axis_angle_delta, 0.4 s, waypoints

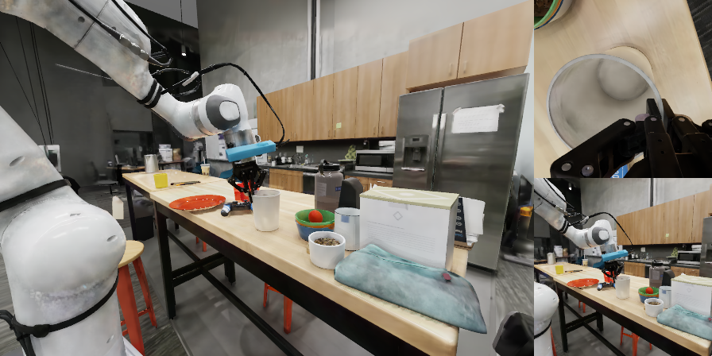R 433 -51 106, 13 -10 -99, -75 64 -17, 7. Camera -87 -420 269, 85 51 -15, 51 -86 -4

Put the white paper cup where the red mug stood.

position: 0.2 -0.1 0.0; rotation: 0.05 0.99 0.09 0.5; gripper: 3.2
